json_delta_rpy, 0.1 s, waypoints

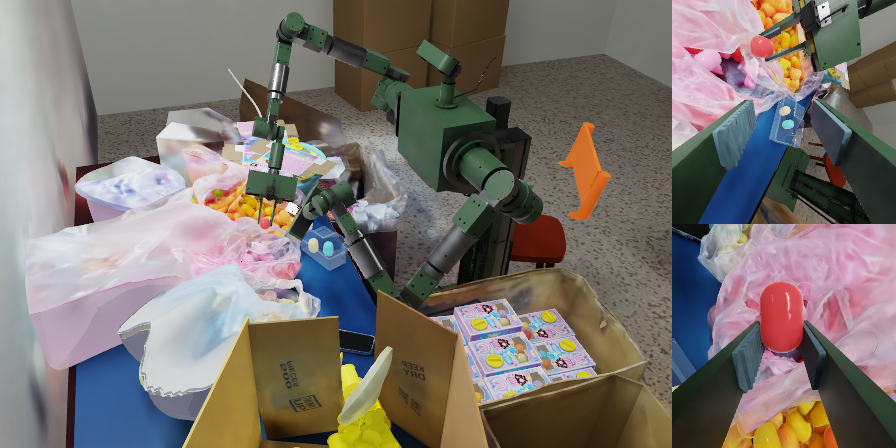R 518 -142 176, 37 54 -76, 92 -31 23, 31. L 449 -2 255, -2 -77 -64, -68 -46 57, 52. Camera 874 1471 1286, -28 -78 -56, -94 34 0

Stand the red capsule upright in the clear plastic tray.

{"right": {"position": {"x": -26.2, "y": 7.9, "z": 2.6}, "rotation": {"roll": 6.7, "pitch": -4.1, "yaw": -5.8}, "grip": 0.23}, "left": {"position": {"x": 0.2, "y": 0.2, "z": 0.4}, "rotation": {"roll": 0.1, "pitch": 0.1, "yaw": 0.7}, "grip": 0.60}}
